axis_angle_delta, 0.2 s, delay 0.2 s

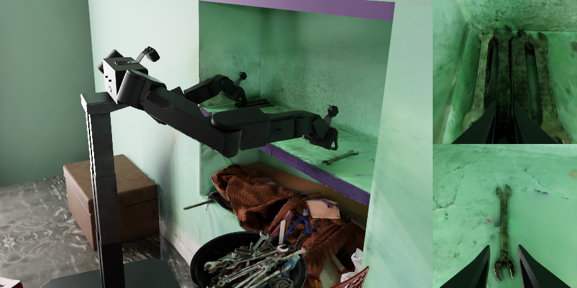R 606 -433 60, 71 21 -67, 29 -96 0, 34. L 635 341 26, 74 12 -66, 15 -99 0, 21. Camera -327 -1708 626, 35 87 -34, 93 -37 0

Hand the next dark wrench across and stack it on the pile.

right position: 0.0 0.0 0.0; rotation: 0.56 0.82 -0.12 0.1; gripper: 3.4
left position: -1.2 -1.5 4.5; rotation: 0.27 -0.88 -0.40 5.9; gripper: 0.0
